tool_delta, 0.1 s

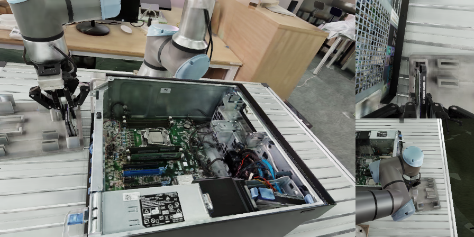R -197 419 444, 12 99 4, -93 12 -34, 17. Camera 491, 15 63 76, 97 -23 0

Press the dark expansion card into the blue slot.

R500500498500500500484
